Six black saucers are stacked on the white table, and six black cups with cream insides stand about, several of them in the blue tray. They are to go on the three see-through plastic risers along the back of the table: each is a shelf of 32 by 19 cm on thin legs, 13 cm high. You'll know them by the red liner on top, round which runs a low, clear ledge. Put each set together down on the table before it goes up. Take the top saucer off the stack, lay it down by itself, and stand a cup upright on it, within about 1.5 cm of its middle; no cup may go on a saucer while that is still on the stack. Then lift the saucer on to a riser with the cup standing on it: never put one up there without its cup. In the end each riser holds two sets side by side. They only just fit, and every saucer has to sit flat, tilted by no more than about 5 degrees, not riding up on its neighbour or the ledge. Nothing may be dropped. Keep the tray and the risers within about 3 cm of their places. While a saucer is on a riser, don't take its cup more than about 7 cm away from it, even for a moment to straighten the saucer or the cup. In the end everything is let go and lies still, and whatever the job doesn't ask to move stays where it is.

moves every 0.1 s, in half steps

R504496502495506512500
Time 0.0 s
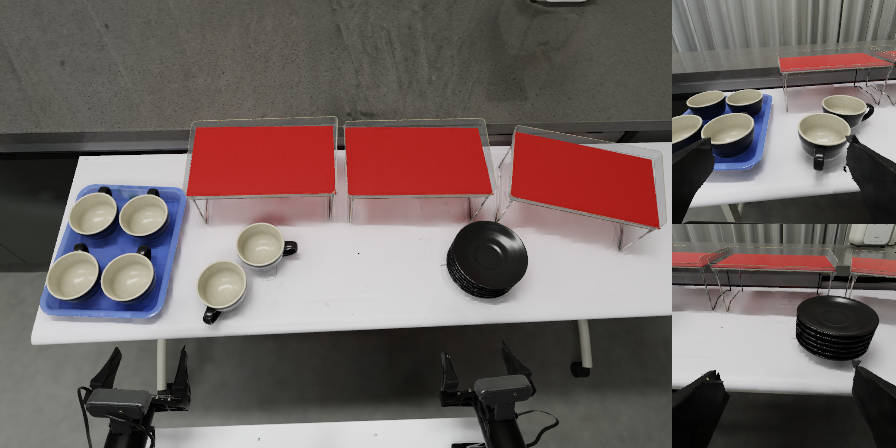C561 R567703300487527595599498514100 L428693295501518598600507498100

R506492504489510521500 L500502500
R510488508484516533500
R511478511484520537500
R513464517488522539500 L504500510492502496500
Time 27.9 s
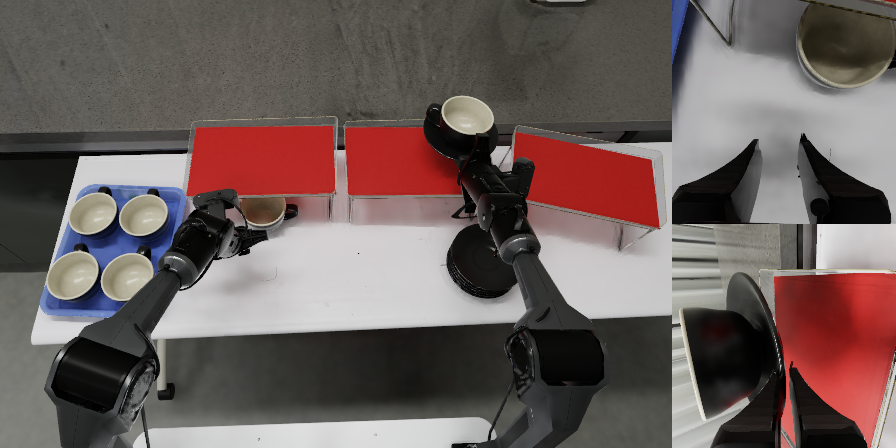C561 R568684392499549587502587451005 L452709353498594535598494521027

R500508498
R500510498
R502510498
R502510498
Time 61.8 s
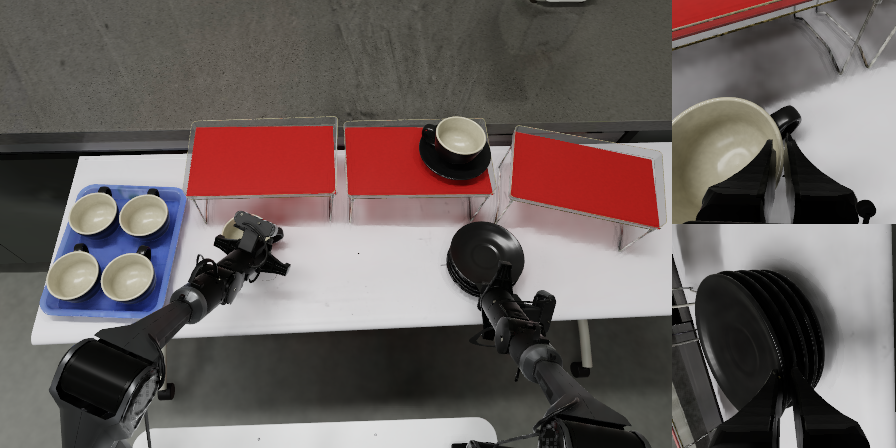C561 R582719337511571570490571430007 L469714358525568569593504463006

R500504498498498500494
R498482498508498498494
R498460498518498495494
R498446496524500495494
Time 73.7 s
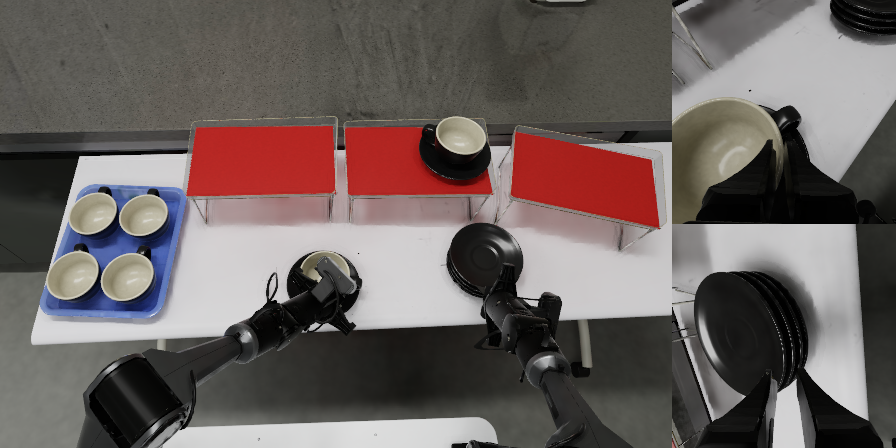C561 R582715332510578562490563423016 L509715333550567554570504429008

L494510500498498500517
L494510500498498502512
L490514498
L490516496
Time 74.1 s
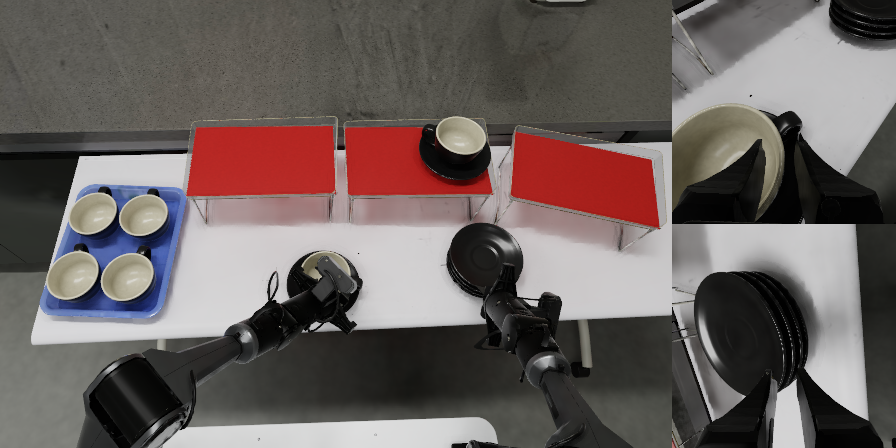C561 R582715332510578562490563423016 L510714333551566555570505429022

L492516496
L492514496
L483496485
L475476477
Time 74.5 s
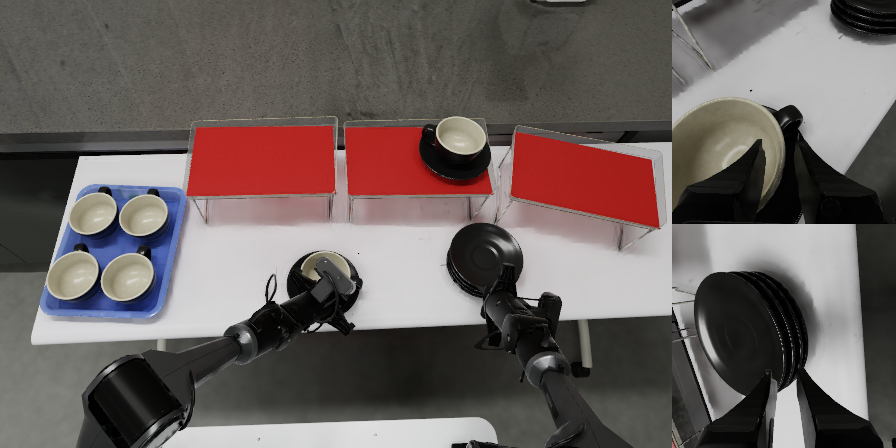C561 R582715332510578562490563423016 L508715332550568554570505429022

L463462474496492496500
L455456476493486488500
L449470483487476479500
L448484489483470473500
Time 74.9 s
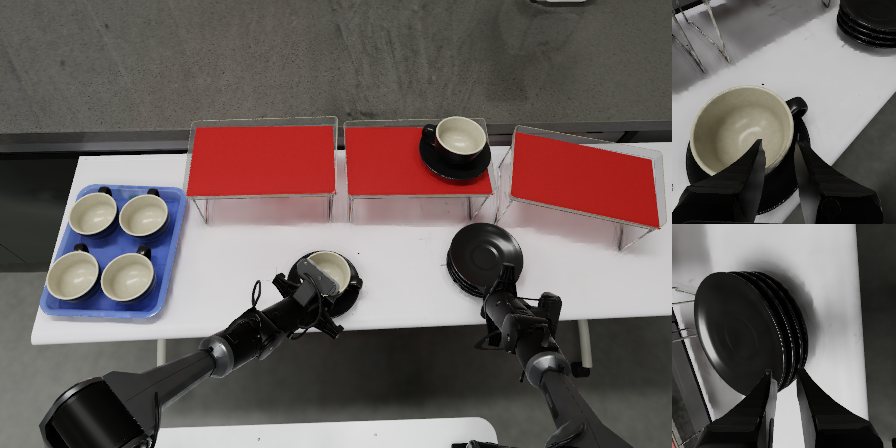C561 R582715332510578562490563423016 L501708328549567556577497436022

L450494490481468471500
L454494490482468467500
L459492488482470467500
L461494486482472465500
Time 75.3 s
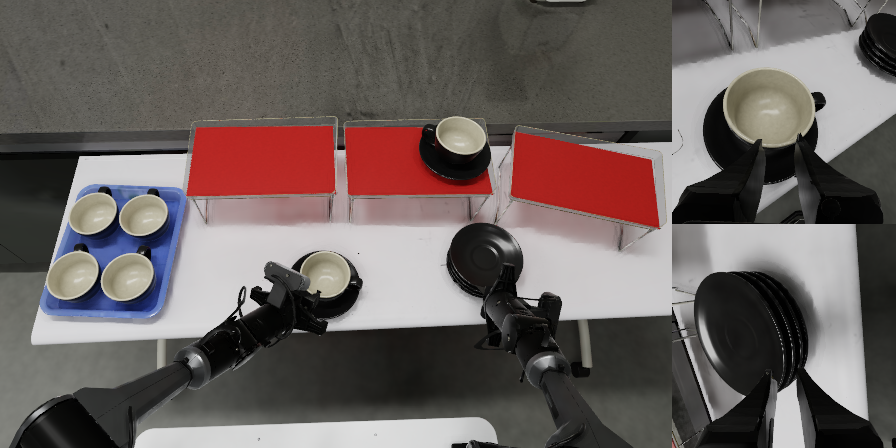C561 R582715332510578562490563423016 L493707327549565559585479452022

L465498480480472467500
L467502476478474467500
L475508477476476467500
L481514477474476465500
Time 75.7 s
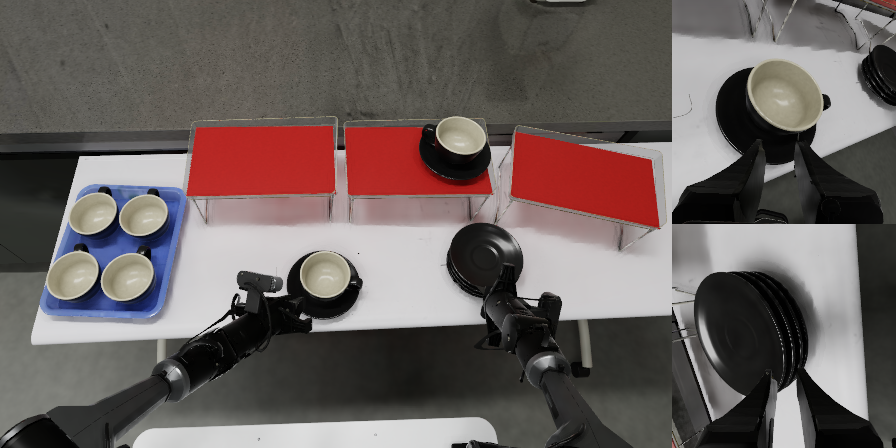C561 R582715332510578562490563423016 L487707323551562560585456472022

L493522478474478467500
L501528480474480467500
L509532484474480467500
L513538489472478465500
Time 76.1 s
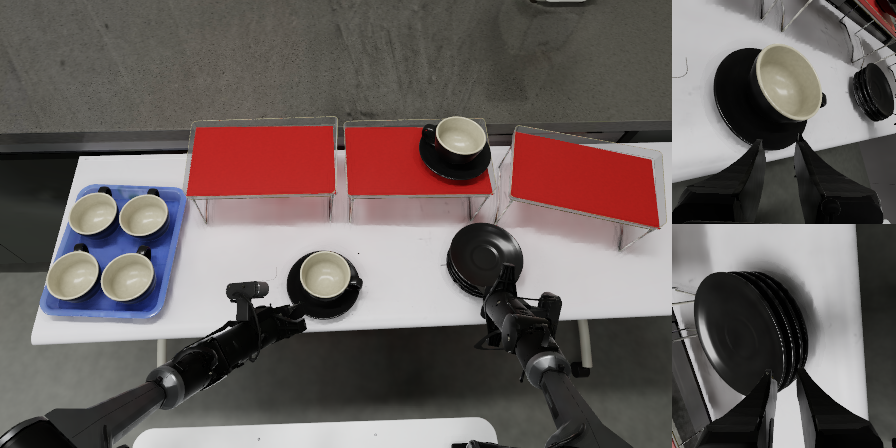C561 R582715332510578562490563423016 L486708320555559558579440486022

L512544493470474464500
L510544494470472466500
R502508506498500500500 L506542496474472467500
R503518514494500500500 L504542498474472469500
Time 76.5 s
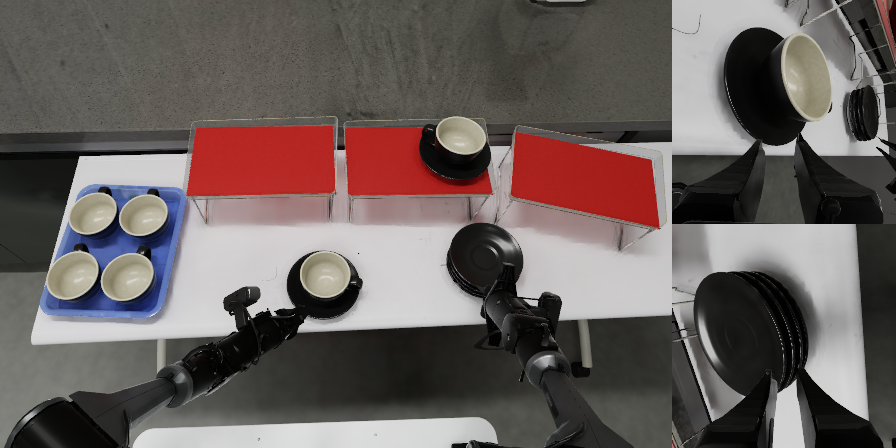C561 R582716332510578561489562422016 L487714319558557559564424511022

R505526518492502502500 L498540500476470469500
R507528520492502502500 L496540500478468469500
R505518512 L496530500485478479500
R504512510 L494528502487480483500
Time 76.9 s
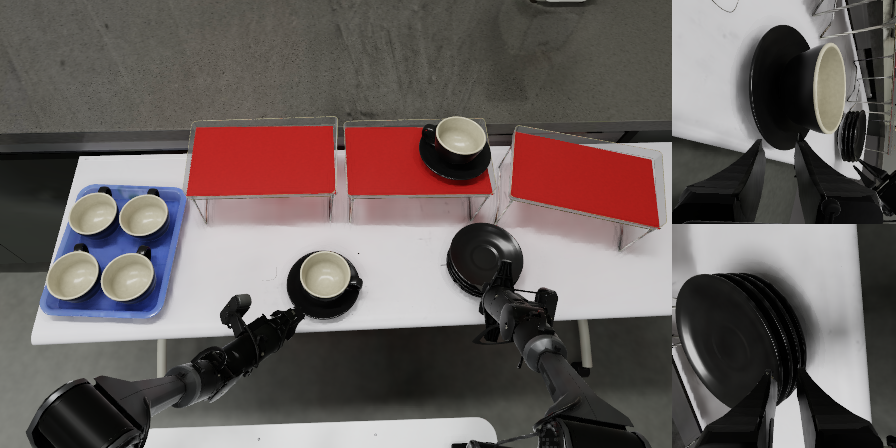C561 R582720334509581557488558419016 L485718320556554562549417528022

R502508510498500500500 L492526502489482485500
R503506512 L490528500489480485500
R502504510 L492524500491484490500
R502506506 L492522500493486490500
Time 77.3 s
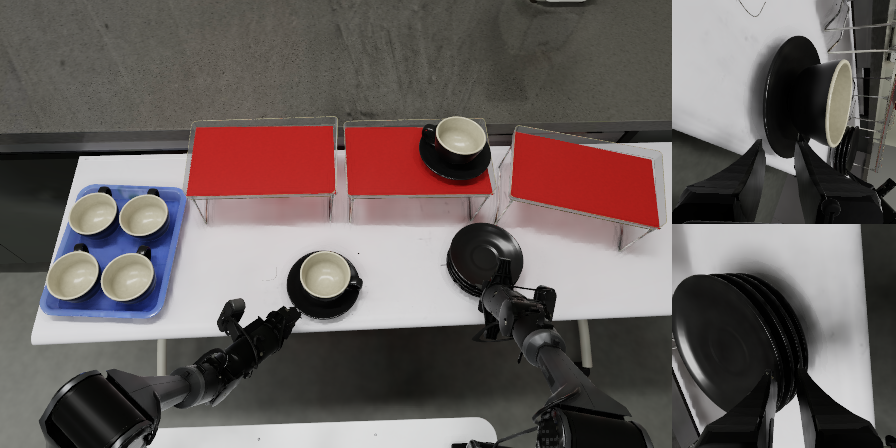C561 R583721335509582556488557419016 L484721320554553566539415537022

R502506506498500500500 L492522500493486490500
R502506510 L490524500493486490500
R502506508 L492522500492488492500
R502504504 L496518498496494496500
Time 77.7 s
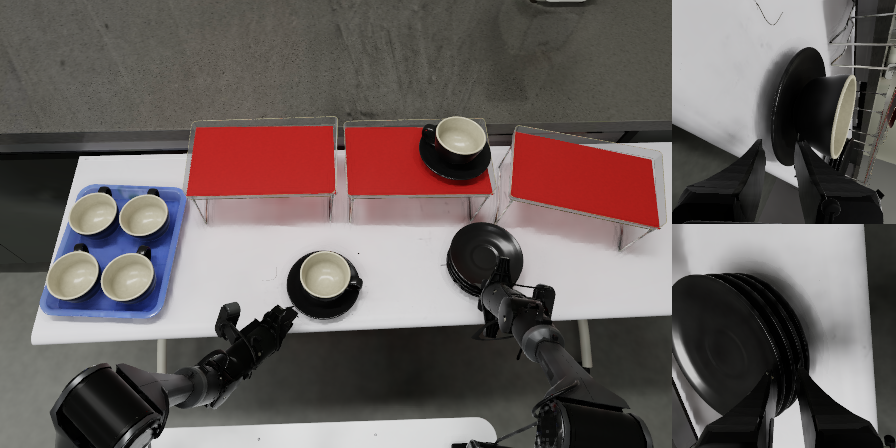C561 R583722336509583555488556418016 L482722321552552568531415542022

L498514498
L500514496
L500514496
L500514496
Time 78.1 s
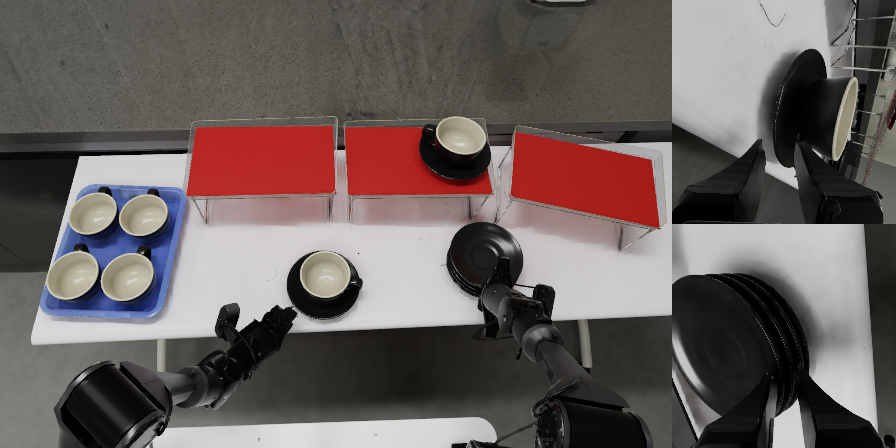C561 R583722336509583555488556418016 L482723321551552568530415542022

L500510496
L500504498
hold
hold
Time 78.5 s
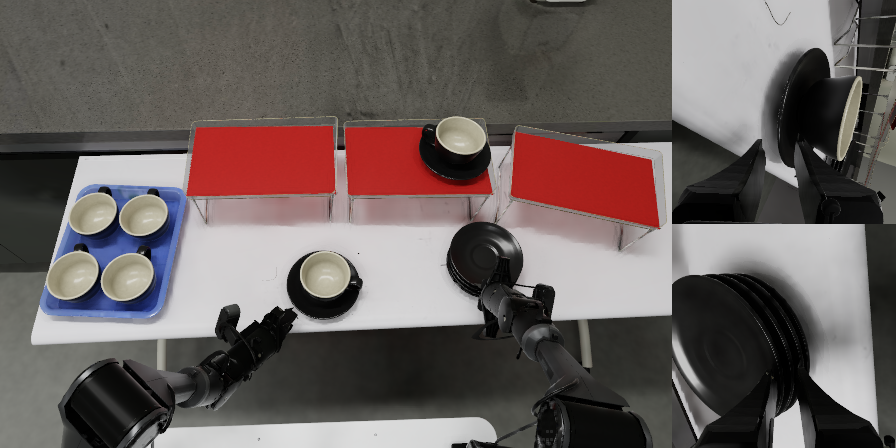C561 R583722336509583555488556418016 L482724320551552568531415542022

hold
L511506513
L521512525
L526512531
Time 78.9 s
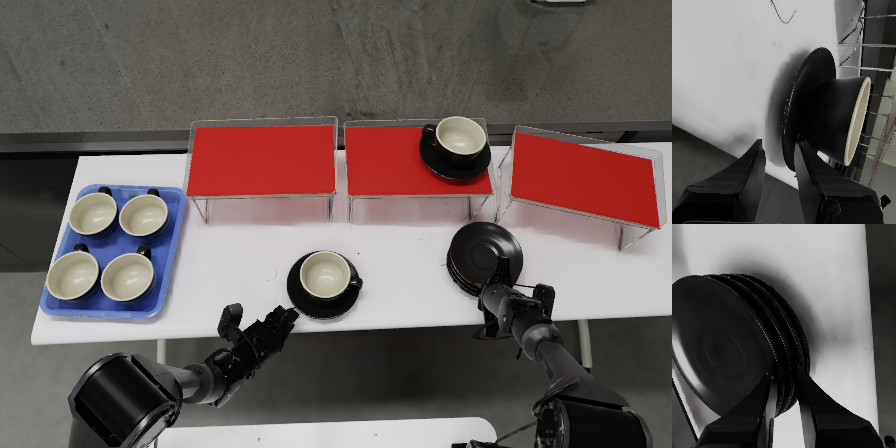C561 R583722336509583555488556418016 L483726321551554567531416543022

L526506533
L523504529
L521504527
L519504525
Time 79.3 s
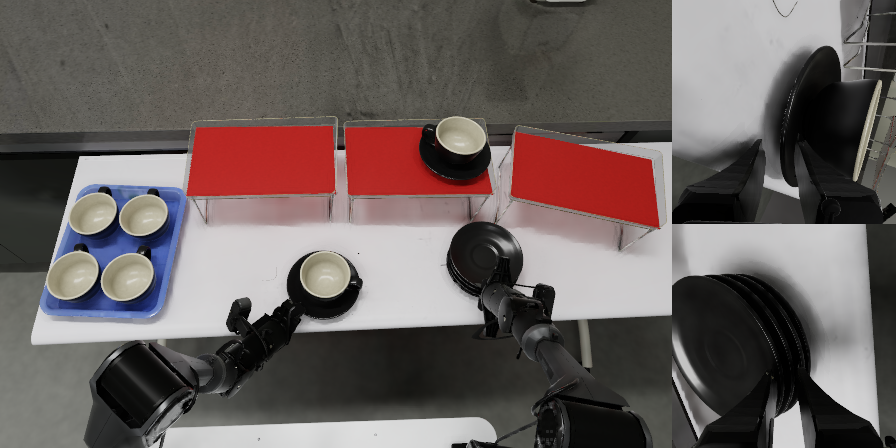C561 R583722337509583555488556418016 L486729325551554567532416544022

L519500525
L515494519
L509490512
L508488508
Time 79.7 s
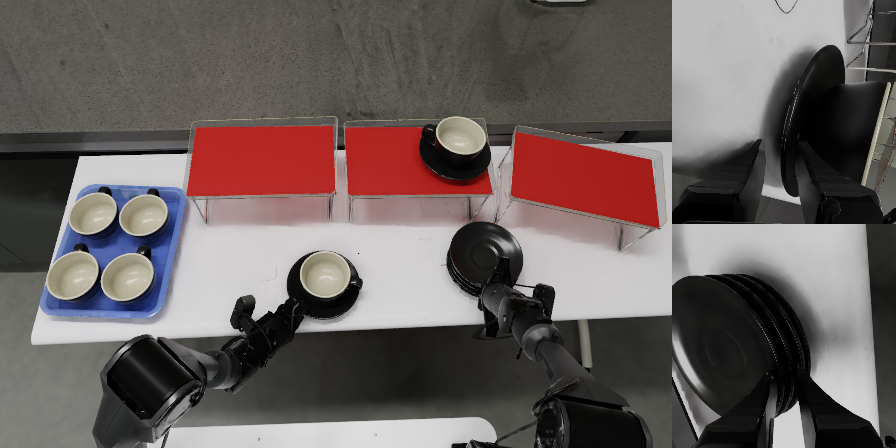C561 R583722337509583555488556418016 L487731327551554567532416544022

L508488508
L506488508504500498478
L506486510504500498478
L506488508502500498492
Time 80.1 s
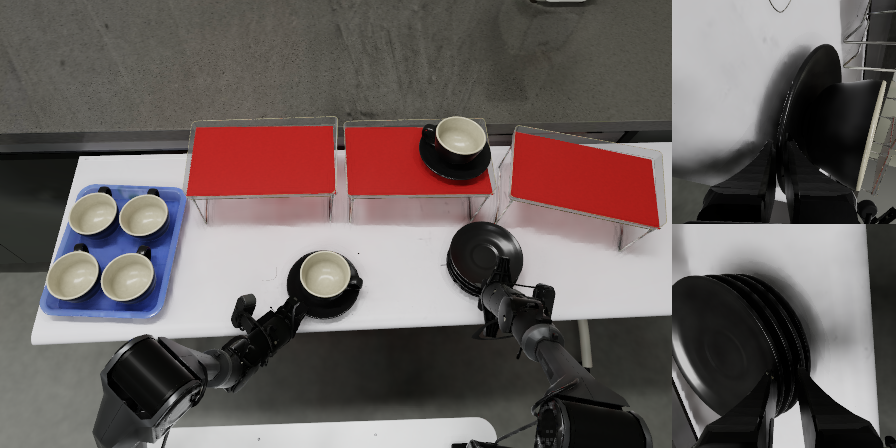C561 R583722337509583555488556418016 L488730328551553568532415543005

L504494504
L502494504
L502494502
L500494502
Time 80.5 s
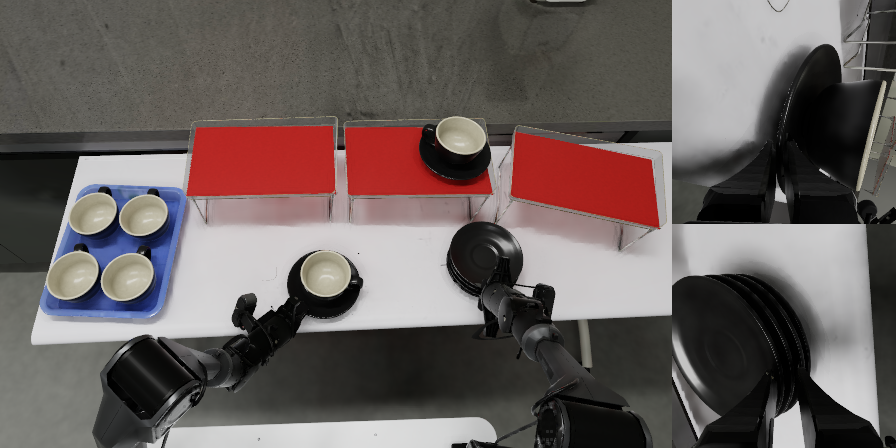C561 R583722337509583555488556418016 L488730328551554567532416543005

L500494502
L502478502
L502462504504500496496
L496448494
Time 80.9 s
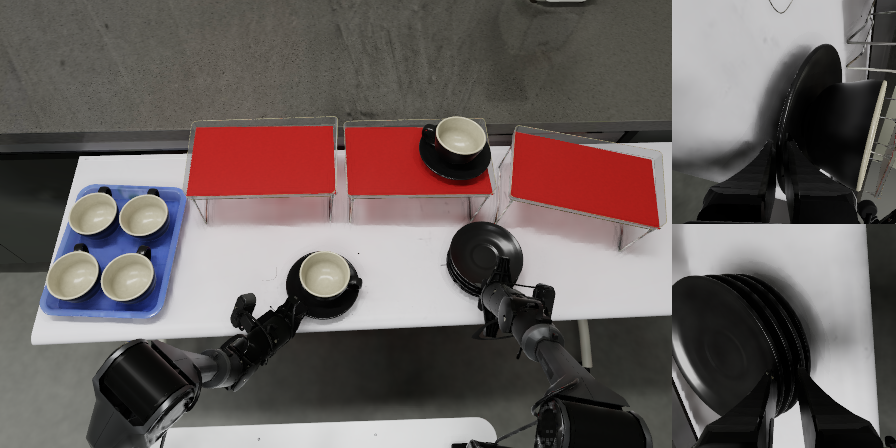C561 R583722337509583555488556418016 L487729327550556566533417546005

L491434488508500494496
L481412489510498494496
L476394495512496493496
L482402503514496491496
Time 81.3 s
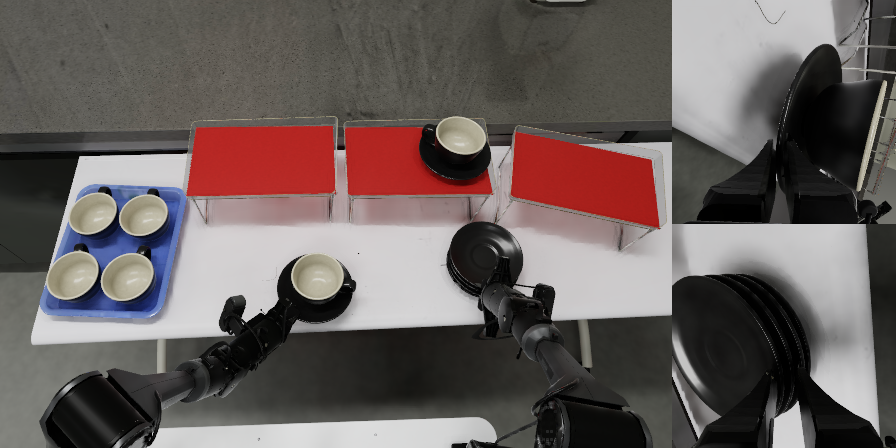C561 R583722337509583555488556418016 L483720323548559565533419548005

R498502498 L485402521514494491496
R498504496 L488402535514492493496
R498504496498498500500 L490396544514490493496
R498506492 L492384546516490493496
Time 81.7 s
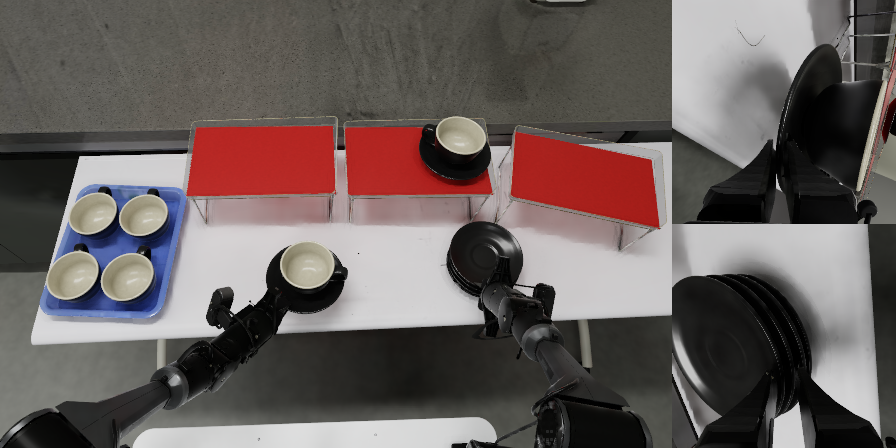C561 R583722337510582556488557418016 L479712324545560567532420550005

R498506490 L488378543516492491496
R499508488 L486380539516492493496
R497506486 L482382539516490493496
R497506484 L480382539518490495496
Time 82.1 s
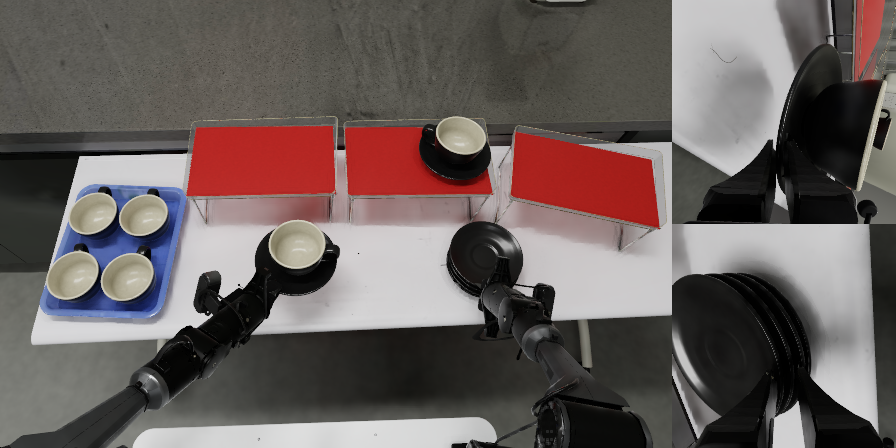C561 R583722337509582556490557418016 L475698328541559569528420553005

R497504484 L478384539518490495496
R497504482 L473386551518488495496
R495504480 L471388561518486495496
R495504480 L471396563518486495496
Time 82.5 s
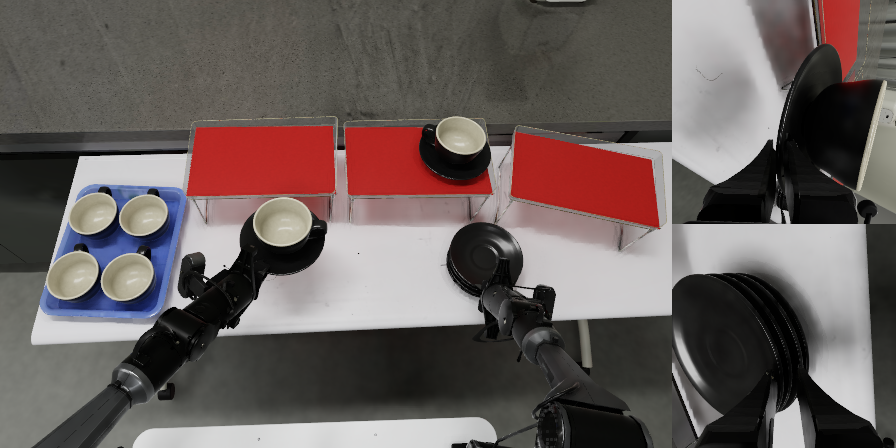C561 R583722336509582557490557419016 L470687333536559572523420555005

R497506482 L470408573520484495496
R497508482 L472420585520484497496
R497508484 L474432587518486497496
R497506484 L471442593518486497496
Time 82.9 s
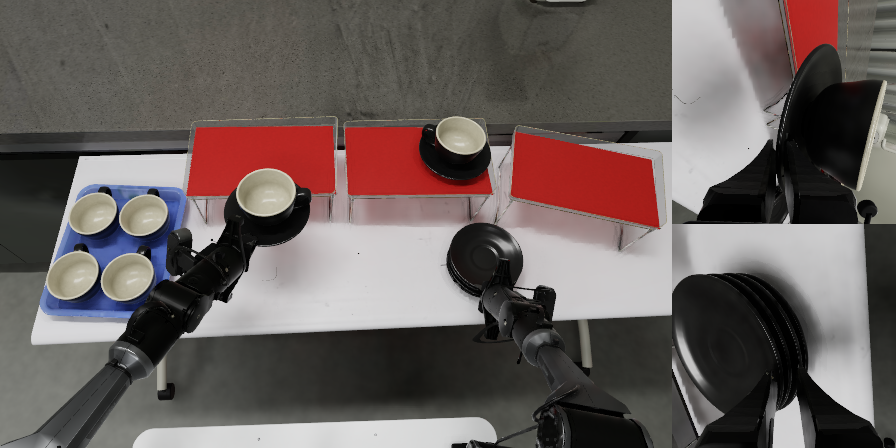C561 R583722335509582557490558419016 L464681343528559576518419556005

R497504486496502502500 L469446595518486497496
R497502488 L472448591520488497496
R496500490498502502500 L466446590520488497496
R498498492 L461446592520486497496
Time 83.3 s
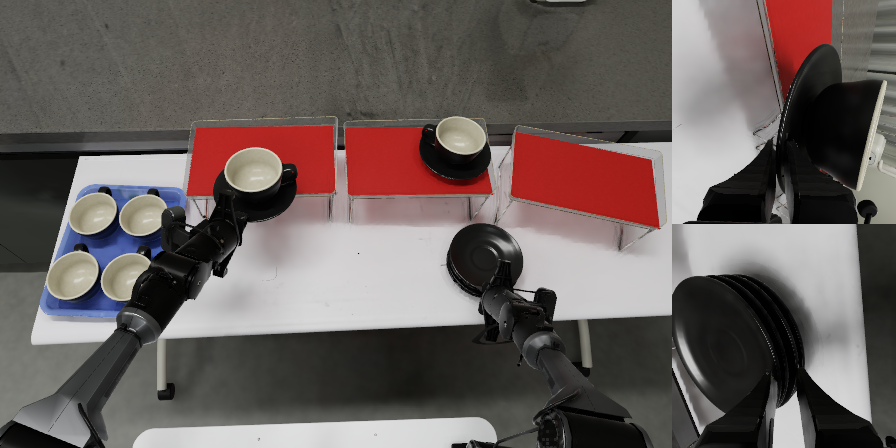C561 R583721335510582557488557419016 L459681354522560577514420558005

R498498494 L462444588522488497496
R498498494 L458444586522488497496
R498500496 L452442586524488499496
R498500496 L452440582524488499496
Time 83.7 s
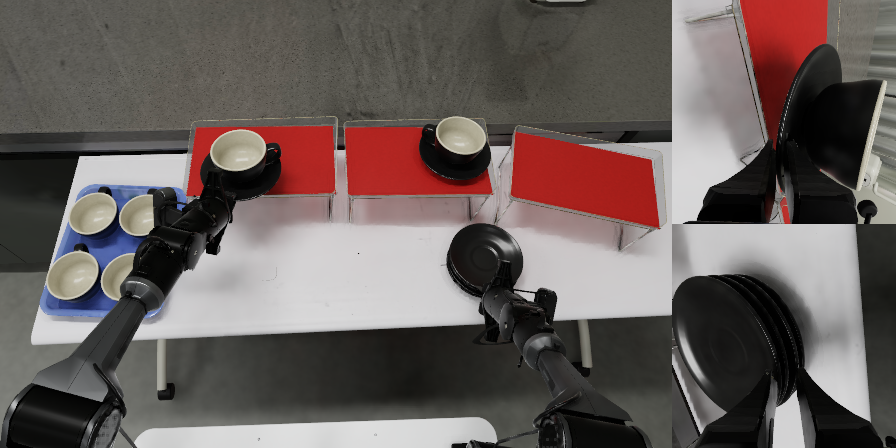C561 R583721334510582557488558419016 L451683367515560578509420560005

R498502498 L450442582524488499496
R498504500 L452444580524488501496
R500504504 L458444572524490501496
R500504506 L469446563524494499496
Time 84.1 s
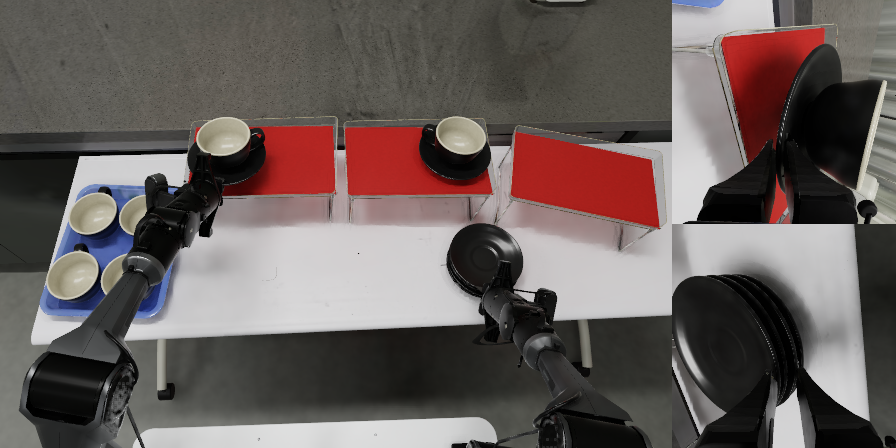C561 R583721334509582557488557419016 L444687377509561579504421561005

R500504506 L479444555526496501496
R500504508 L486442549528498501496
R500502510 L492434544528500499496
R500502510 L496426540530500499496
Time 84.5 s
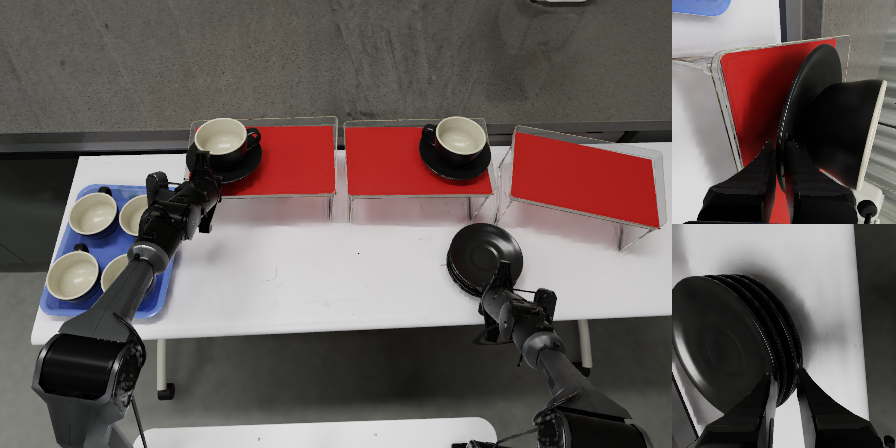C561 R583721334509582556488557419016 L442692381508563577503422563005

R500502510 L496422538532502502496
R500504510 L498420536532500500496
R502504510 L498420536532502502496
R501504512 L498420536530502501496
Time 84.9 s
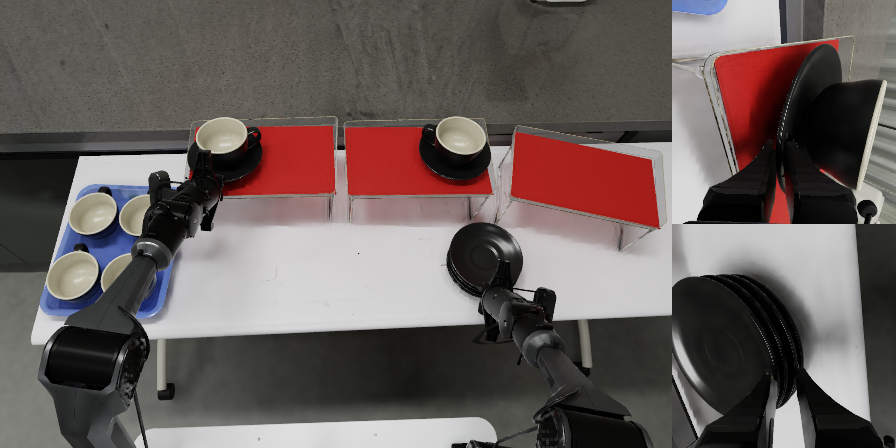C561 R583722335509582556488557418016 L442694383508562578503422562005

R500502510 L498418534530502501496
R500502510 L499418528530502501496
R500502510 L497416524528502501496
R500502508 L497416520528502499496
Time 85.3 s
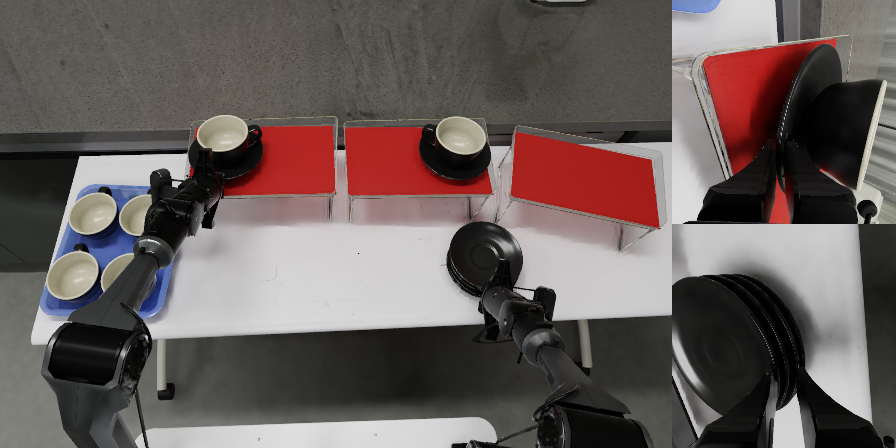C561 R583722335509582556488557418016 L442694384508562578503421562005

R500500506 L497416520528502501496
R500500504 L497416520528500501496
L499420518526500499496
L499432512522500499496
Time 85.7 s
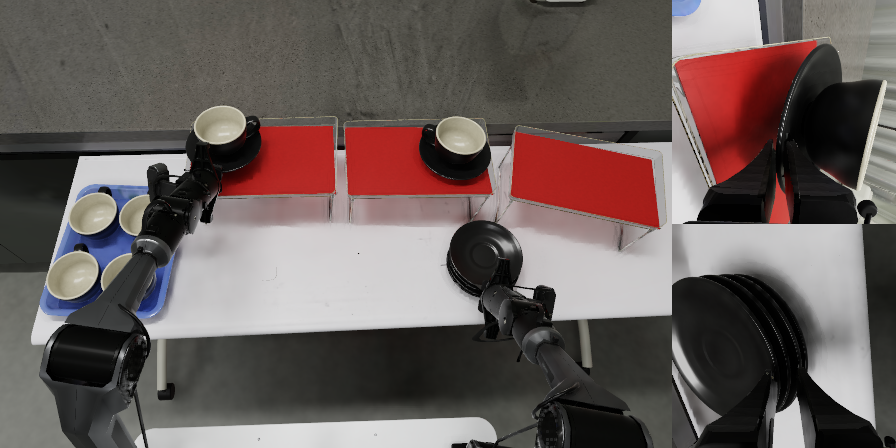C561 R583722336509582556488557418016 L441689386508556583504417556005

L500454508514502501496
L500480502506500500496
hold
L500508498
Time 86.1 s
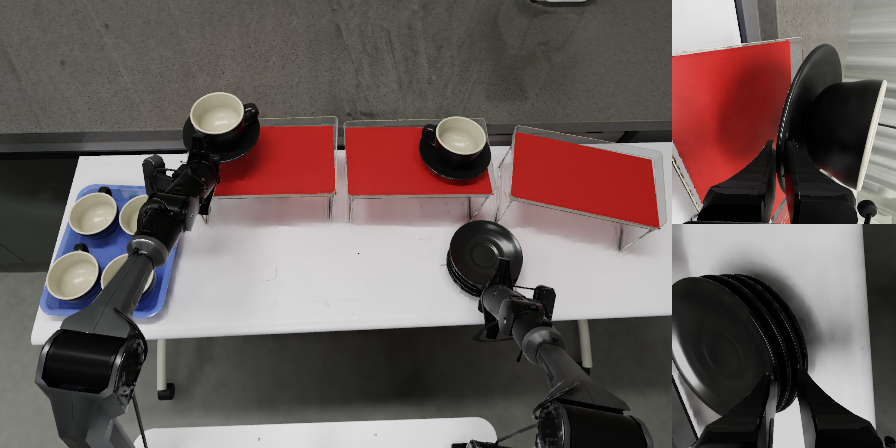C561 R583722336509582556488557418016 L441683387508551586503414551005

L500508498
L502508498
L502508498
L500508498
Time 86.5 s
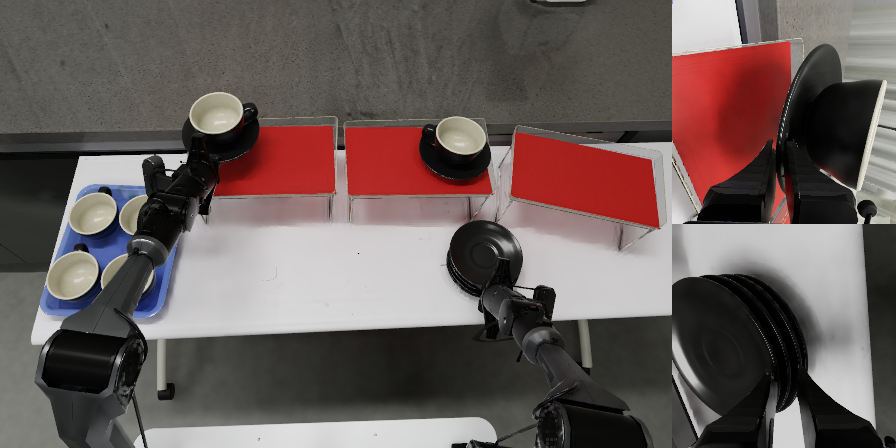C561 R583722336509582556488557418016 L441683387507551586503414551005

L500508500
L500508500
L500506498
L500506500
L500506500
hold
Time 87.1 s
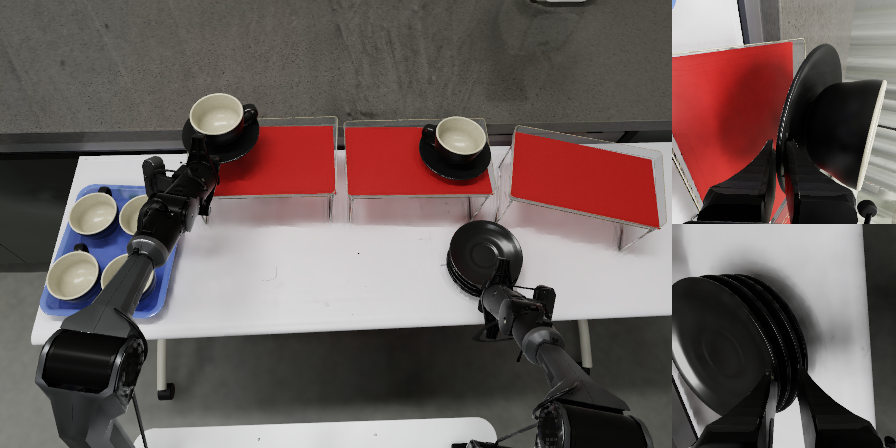C561 R583722336509582556488557418016 L441684387507552585503414552005

hold
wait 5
L500520496
L498538492
R500478500 L498550492
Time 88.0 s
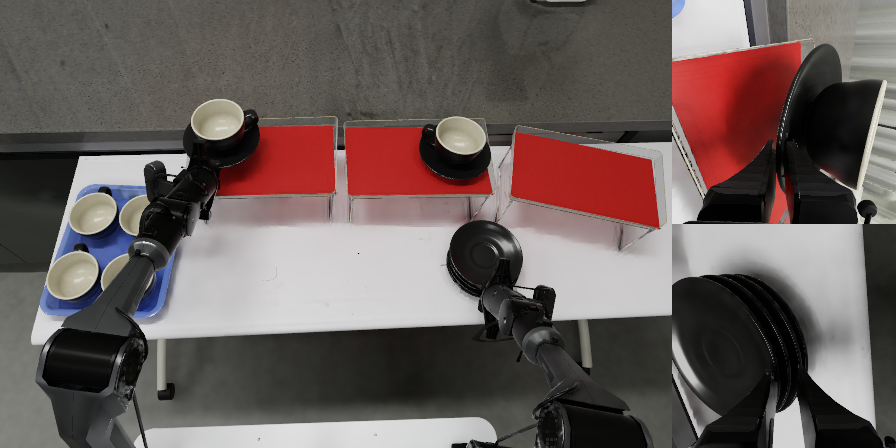C561 R583722336509582556488557419016 L441688386507553585504415553005

R500456500504500498500 L498550494
R503442516508500498494 L500540498
R506436532510500498494 L502532502
R511452555508500498500 L502524502502500498496
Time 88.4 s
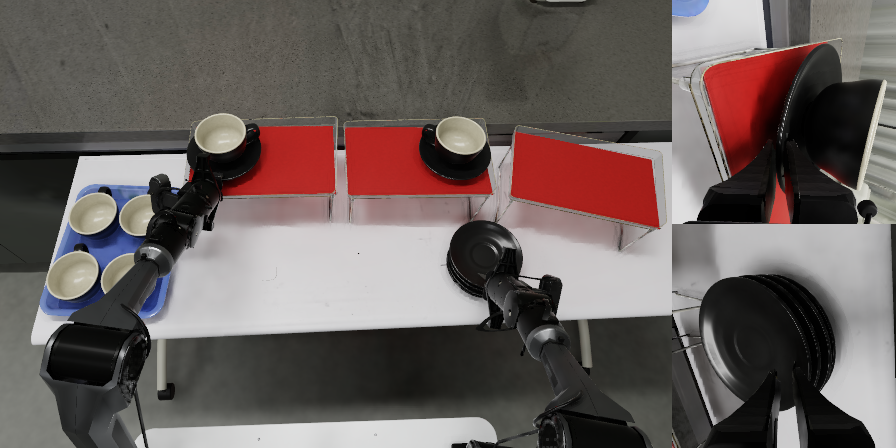C561 R584714341510579560488561422010 L441696385508553584504416553005

R513466569508500498500 L502520502
R514482577 L500510500
R514488579504500498500 L500506500
R516488581506500498500 L500506500498498500514
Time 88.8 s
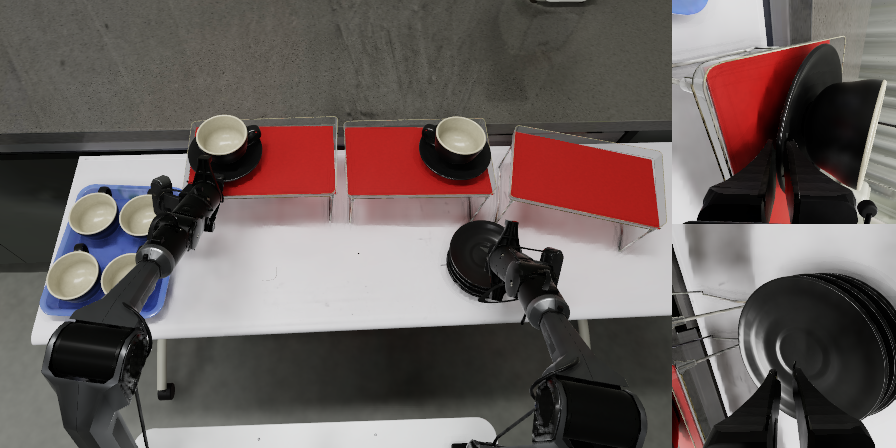C561 R586712354510577563489564424010 L441697385508552585504415552007

R516488581508500498500 L500506500498498500514
R518488581510500498495 L497502486494498500509
R518488581510500498495 L493508470488498501500
R517488567510502498494 L494510458484498501500
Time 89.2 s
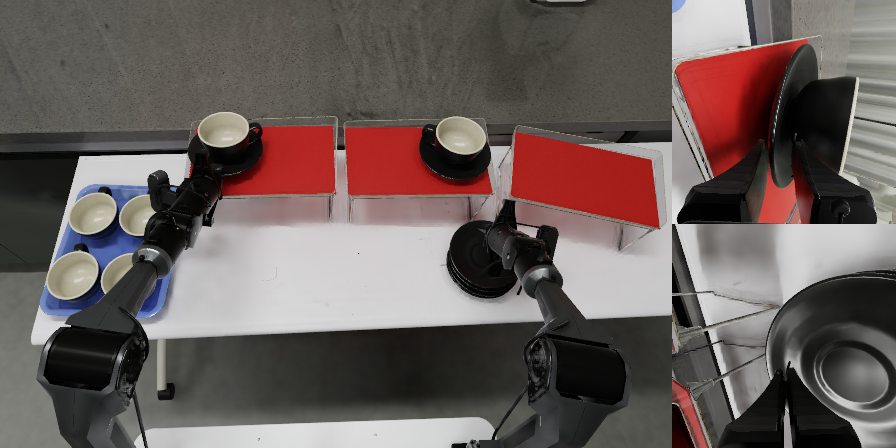C561 R588714368510576564489565424001 L441690385509548587504412548018

R517486553510502496500 L492516450480498501500
R514484539510502496500 L489526429480498501500
R512482533510502496500 L486544409476498503500
R511480529510500496500 L479564397472498505500
